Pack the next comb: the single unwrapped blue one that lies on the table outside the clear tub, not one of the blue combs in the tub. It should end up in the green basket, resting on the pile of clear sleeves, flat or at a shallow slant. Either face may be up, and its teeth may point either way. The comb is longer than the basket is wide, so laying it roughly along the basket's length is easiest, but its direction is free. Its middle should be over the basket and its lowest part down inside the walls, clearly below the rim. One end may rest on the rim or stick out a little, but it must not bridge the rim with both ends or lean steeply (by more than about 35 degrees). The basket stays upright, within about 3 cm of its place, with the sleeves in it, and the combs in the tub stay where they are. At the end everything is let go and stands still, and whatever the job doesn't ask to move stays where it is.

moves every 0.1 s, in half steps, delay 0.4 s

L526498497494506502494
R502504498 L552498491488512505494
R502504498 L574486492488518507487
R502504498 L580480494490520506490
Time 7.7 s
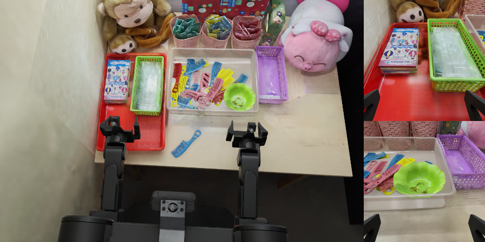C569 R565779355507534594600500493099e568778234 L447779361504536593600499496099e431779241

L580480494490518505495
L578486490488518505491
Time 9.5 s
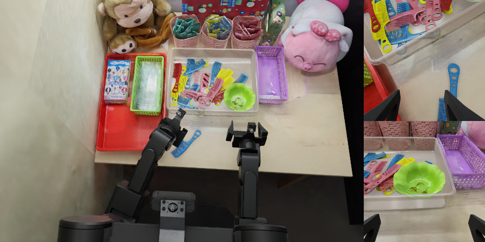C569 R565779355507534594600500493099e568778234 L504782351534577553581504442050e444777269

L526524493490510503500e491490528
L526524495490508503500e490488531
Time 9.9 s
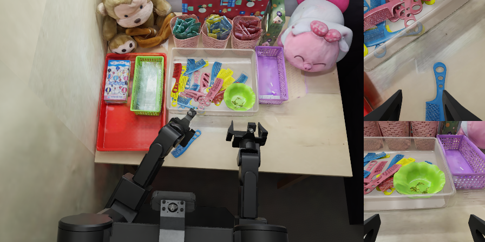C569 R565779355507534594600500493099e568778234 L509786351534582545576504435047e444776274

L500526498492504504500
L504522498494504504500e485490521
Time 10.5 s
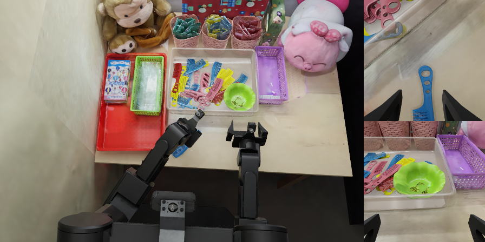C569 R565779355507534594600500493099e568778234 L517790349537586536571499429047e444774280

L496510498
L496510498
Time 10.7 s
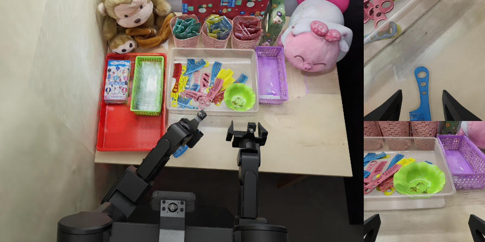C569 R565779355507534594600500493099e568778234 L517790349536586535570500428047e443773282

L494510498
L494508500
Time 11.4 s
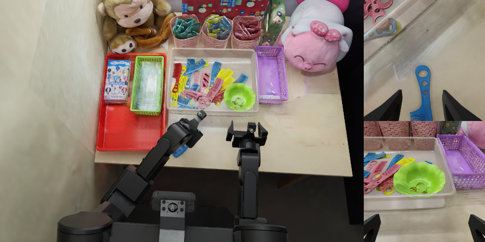C569 R565779355507534594600500493099e568778234 L517792349535587534570500428047e443773282

L502520500492500508500
L504538500485498517500
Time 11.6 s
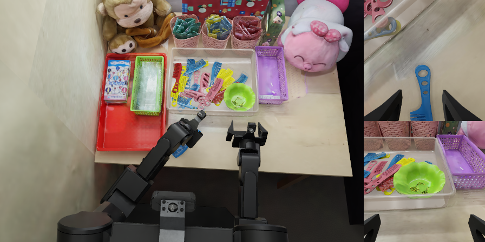C569 R565779355507534594600500493099e568778234 L517792349535587534570500428047e443773283

L508544504489498513500
L514534501496500504500e505492520
L516528495496502502500e499492516
L510520499
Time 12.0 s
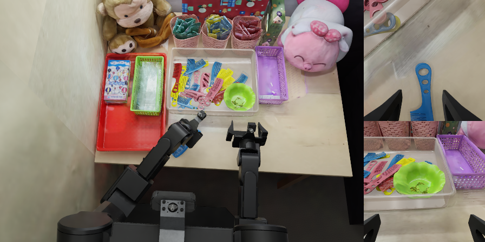C569 R565779355507534594600500493099e568778234 L516795349531590531570500429047e443772283

L496512506
L496512502
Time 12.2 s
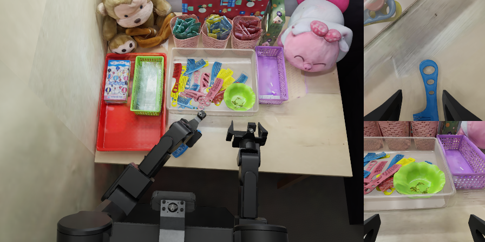C569 R565779355507534594600500493099e568778234 L516801349528592528571500430047e444771285

L498512502
L496512500e489494513
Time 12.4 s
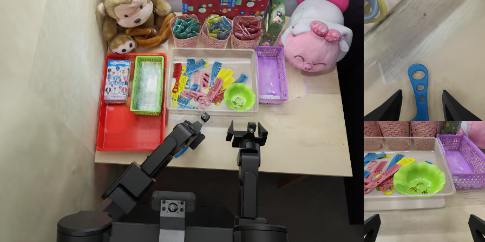C569 R565779355507534594600500493099e568778234 L518802349528592527570500428047e444771286

L496514498e487492513
L494512504
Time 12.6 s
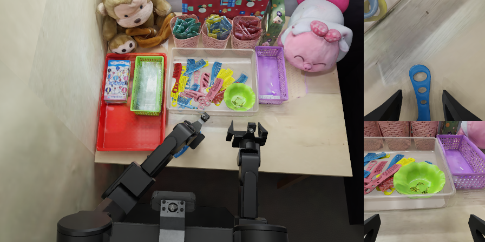C569 R565779355507534594600500493099e568778234 L518803349527592527570500428047e444771287

L500510504
L498514502
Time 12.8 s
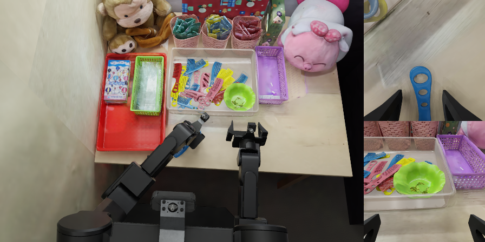C569 R565779355507534594600500493099e568778234 L518804349528592526570499429047e443771287

L498514500500500502495
L496514498498498504495
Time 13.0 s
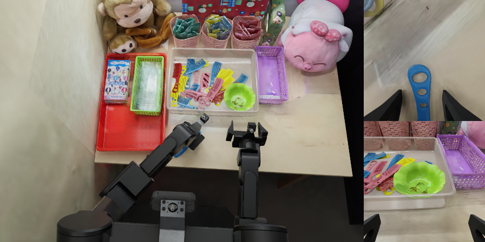C569 R565779355507534594600500493099e568778234 L518806349528592527570500428047e442770288

L496514498498498504495
L494514500498498502495
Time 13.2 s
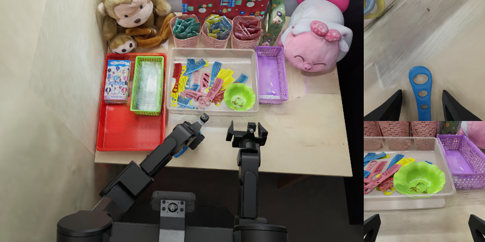C569 R565779355507534594600500493099e568778234 L518806349528592527570500428047e442770288

L494514500498498502495
L492514500498498504495
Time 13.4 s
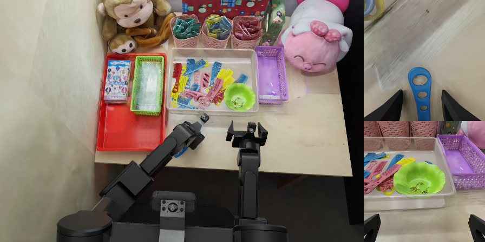C569 R565779355507534594600500493099e568778234 L518806349528592527569500428044e442770288

L492514500498498504495
L492514502498498504495
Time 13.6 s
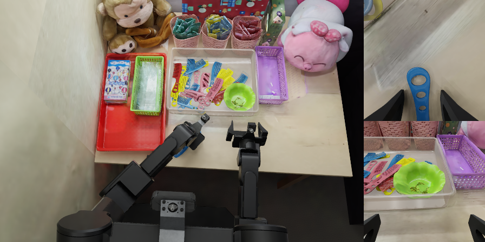C569 R565779355507534594600500493099e568778234 L518806349528592527569500428041e442770288

L490514503498496504495
L490516503498496504495
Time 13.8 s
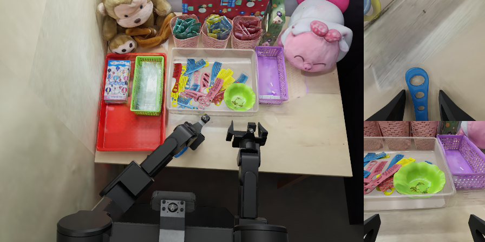C569 R565779355507534594600500493099e568778234 L519806349528592527569500428037e442770288

L490514503498498504495
L490514503498498504495e494498504
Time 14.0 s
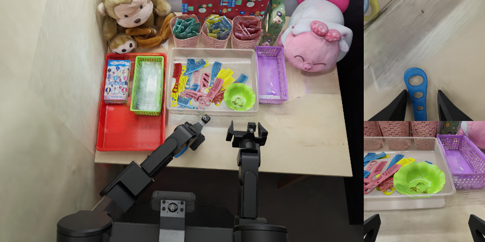C569 R565779355507534594600500493099e568778234 L519806349528592527569500427035e442770288

L488516505498496504495
L486514507498498504495
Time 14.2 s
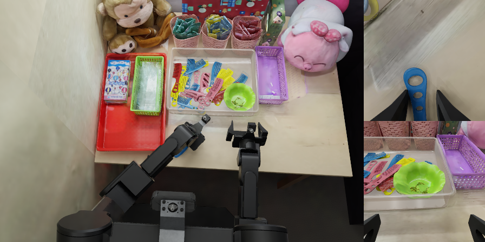C569 R565779355507534594600500493099e568778234 L519806349528592527569500428031e442770288

L488510501500498502495
L488510499498498502495
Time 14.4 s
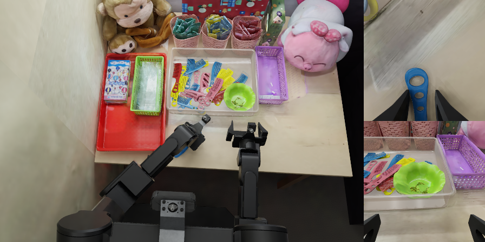C569 R565779355507534594600500493099e568778234 L519806348528592527569500428028e442770288

L488508499498498502495
L488508499498498502495
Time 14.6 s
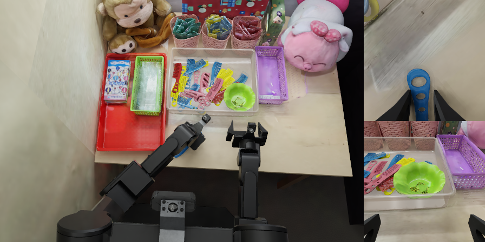C569 R565779355507534594600500493099e568778234 L519806349528592527569500428026e443770289

L488508501500498502495
L490508501500498502495
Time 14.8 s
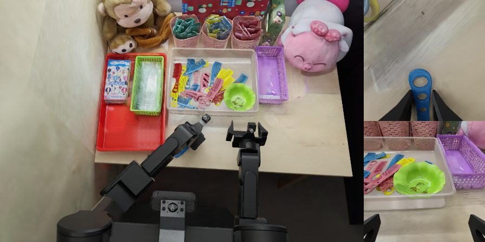C569 R565779355507534594600500493099e568778234 L519806349528592527569500428022e443769289

L488508499498498504508
L488508499
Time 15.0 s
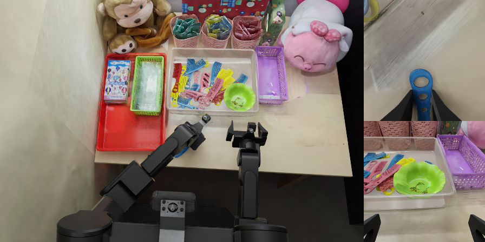C569 R565779355507534594600500493099e568778234 L519806349528592527569500428021e443769289

L490508501
L490508501
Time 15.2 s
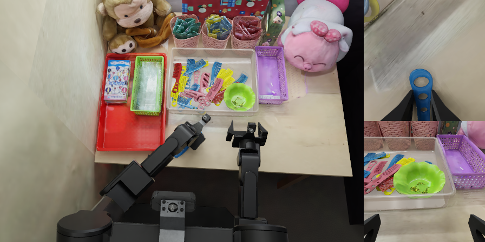C569 R565779355507534594600500493099e568778234 L519806349528592527569500428020e443769289

L490508501
L490508501
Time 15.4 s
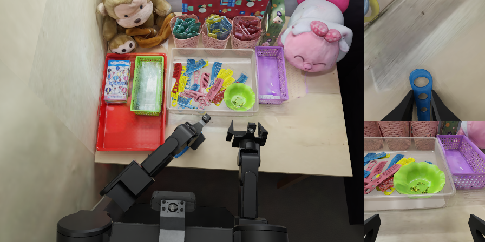C569 R565779355507534594600500493099e568778234 L519806349528592527569500428020e443769289

L490508501
L490508501
L490508501
L490508501
L490508501
L490508501
L490508501
L488486501
L488464501
L486424509506494496500
L491388518512492491500
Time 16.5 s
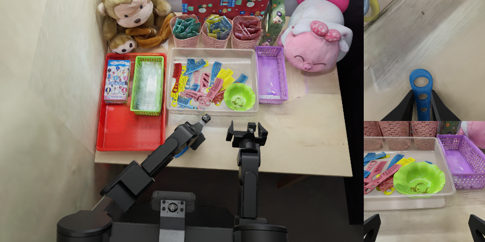C569 R565779355507534594600500493099e568778234 L519806349528592527569500428020e442769289

L488370531517488487500e479484525
L476372539521482485500e475482527
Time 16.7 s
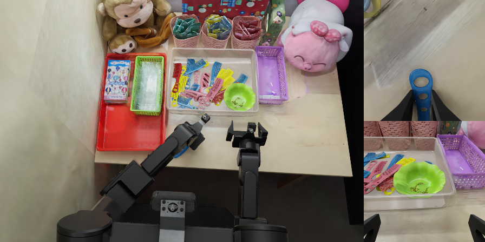C569 R565779355507534594600500493099e568778234 L516806348524594524570500429021e442769289

L456394544521478487500
L452410544521472485500
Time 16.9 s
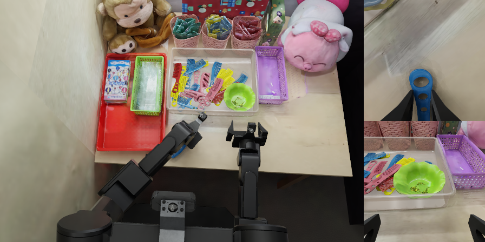C569 R565779355507534594600500493099e568778234 L514801349523594525573500431021e441769289

L454432544515474487500
L458444546512480491500e477482521
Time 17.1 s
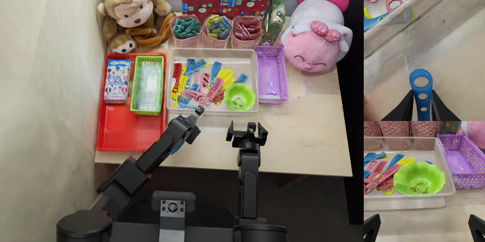C569 R565779355507534594600500493099e568778234 L510787354524591533578502438021e438767292

L460452548510482494500e475476529
L461460552508484498500
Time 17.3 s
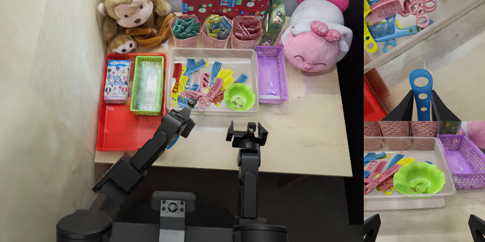C569 R565779355507534594600500493099e568778234 L504780358524588541585502447021e436766293

L464474550504482496500
L465482552502482496500
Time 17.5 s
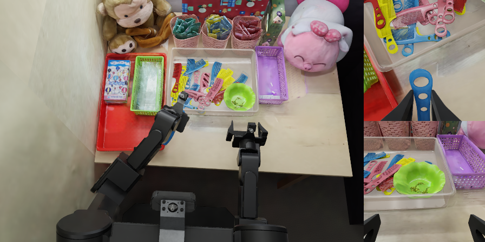C569 R565779355507534594600500493099e568778234 L499777363522587545589500455021e434765294

L461486554500482498500
L459488558498482500500e486468537
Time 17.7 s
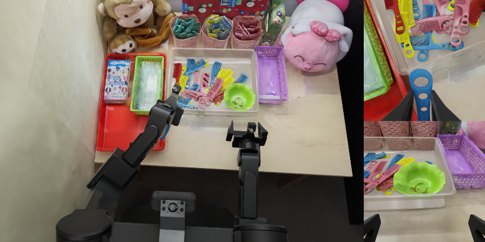C569 R565779355507534594600500493099e568778234 L494773368520585549592501461021e432763296

L459492558498482500500e484464539
L459494562500484504500
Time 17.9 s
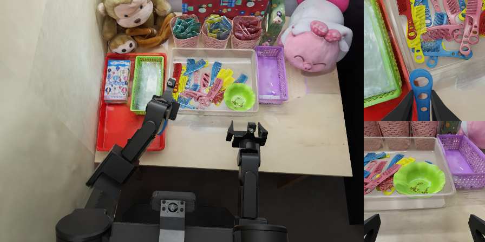C569 R565779355507534594600500493099e568778234 L490772373517585550594500467021e431762298

L469504558496486500500
L475506555494488498500
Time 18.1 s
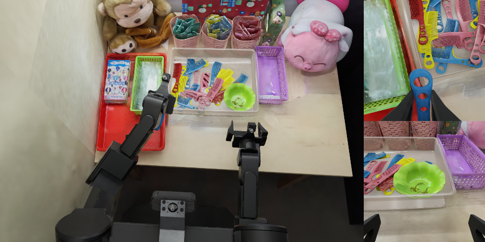C569 R565779355507534594600500493099e568778234 L486771379515585550597498475021e430759301

L477504559496488498500
L481504561496490498500
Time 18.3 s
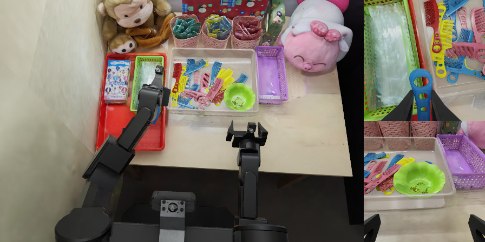C569 R565779355507534594600500493099e568778234 L482771384510585551598501479021e429756304

L487508555494492498500e512462539
L506504534496496496500e512470529
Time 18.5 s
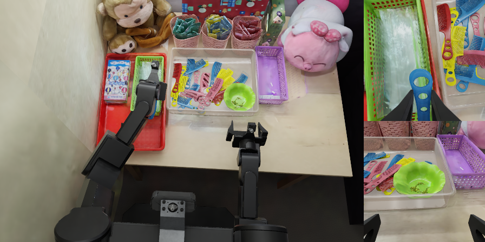C569 R565779355507534594600500493099e568778234 L476772391506586550599502486021e429753307

L509502528498498498500
L511508525
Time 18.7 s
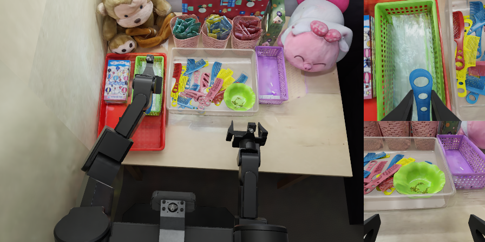C569 R565779355507534594600500493099e568778234 L472773396503587550599502490021e429751310

L513508525496500498500
L521502521
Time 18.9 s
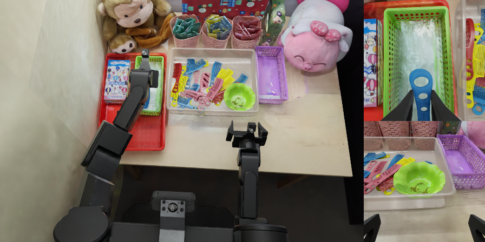C569 R565779355507534594600500493099e568778234 L469774402502588548600501494021e429747313

L527496519
L525496515498502496500
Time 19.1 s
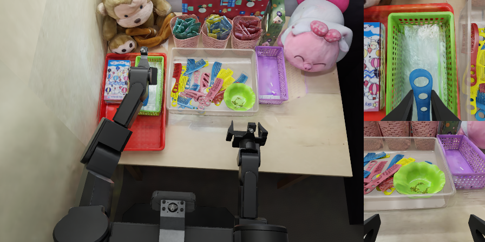C569 R565779355507534594600500493099e568778234 L468775404501588548600502495021e429746315

L525496513
L529494515
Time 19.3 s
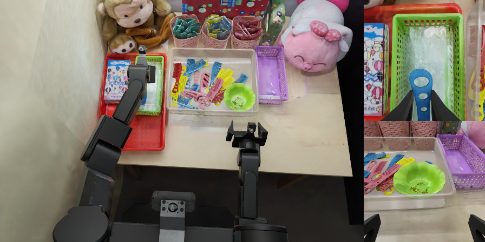C569 R565779355507534594600500493099e568778234 L466777406499589547600503496021e430744316

L529494513
L529496511500502496500
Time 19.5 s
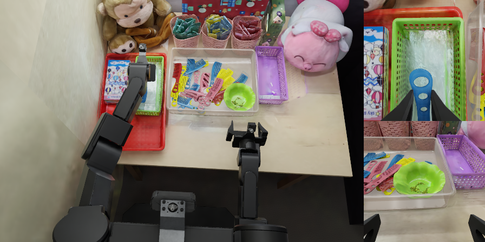C569 R565779355507534594600500493099e568778234 L466777408499589546600503497021e430743317

L528494507
L534490502500504494500
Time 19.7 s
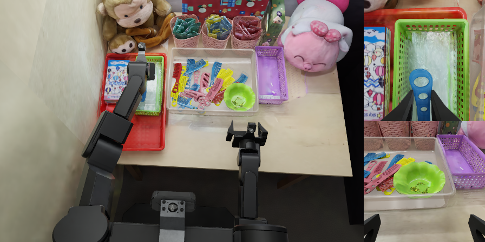C569 R565779355507534594600500493099e568778234 L465778410499589545600503497021e431741318

L532488502502504494500
L532486502502504496500
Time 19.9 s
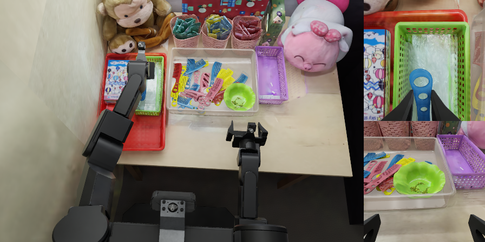C569 R565779355507534594600500493099e568778234 L464778411498589545600503498021e432740319

L534486500502504496500
L534486502502506496500
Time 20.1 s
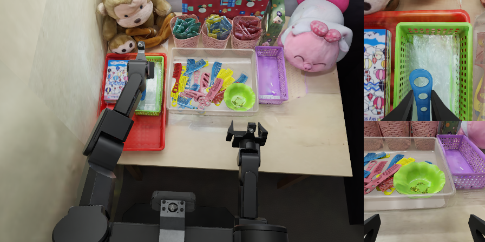C569 R565779355507534594600500493099e568778234 L464779411498590544600503498021e432740319

L528488501502504496500
L512492501
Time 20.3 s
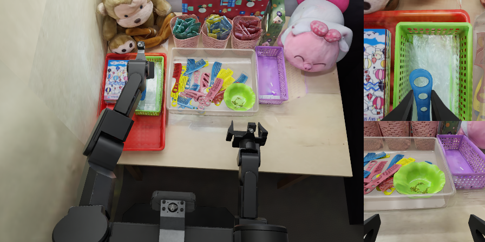C569 R565779355507534594600500493099e568778234 L464779411498590544600503498021e432740320

L504496500
L504498500
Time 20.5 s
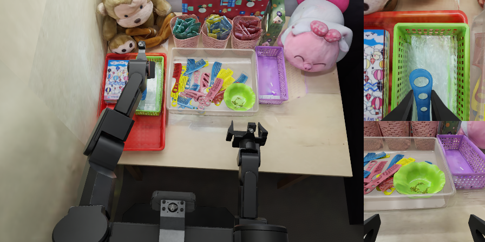C569 R565779355507534594600500493099e568778234 L467778411500589545600502497021e433740320

L504498500
L504498500
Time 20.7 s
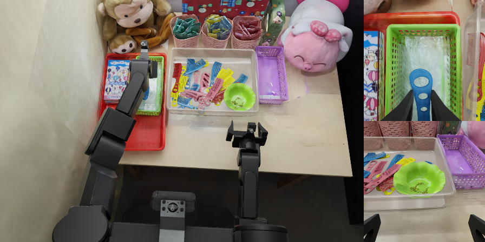C569 R565779355507534594600500493099e568778234 L468778411500589545600501496021e434740320

L504498500
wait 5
L504526498492502500500
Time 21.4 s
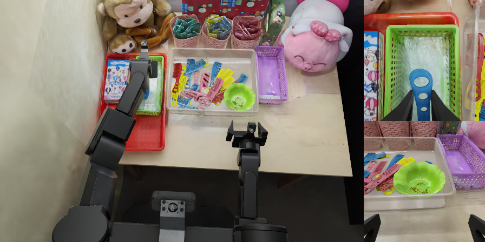C569 R565779355507534594600500493099e568778234 L468777411501589545600501496021e434740320

L506548498484502501500
L500546498484498503500
L492544496488498503500
L488540499492500502500
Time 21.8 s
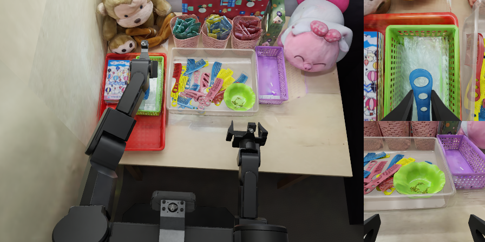C569 R565779355507534594600500493099e568778234 L469777411502589545600500496021e434740320

L490542497490498503500
L494534496492498502500
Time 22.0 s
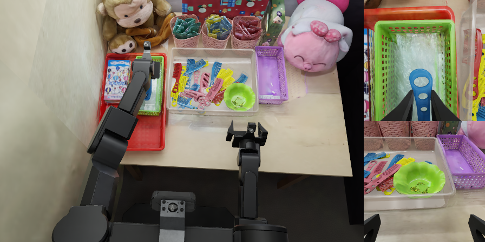C569 R565779355507534594600500493099e568778234 L471782411502592539600500495021e436739321

L496526498494498502500
L492520498
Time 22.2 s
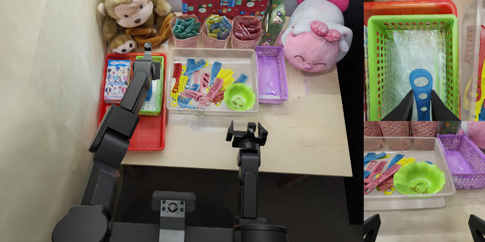C569 R565779355507534594600500493099e568778234 L471784411503592539600500494021e437738322

L492520498
L492522498496500500500
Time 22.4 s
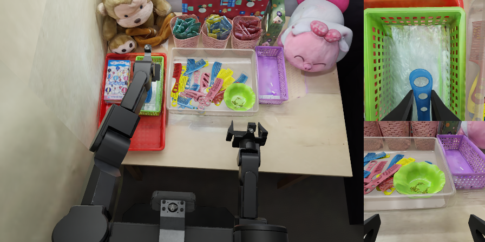C569 R565779355507534594600500493099e568778234 L470788411502593536600500495021e438738322

L494524496
L492520498
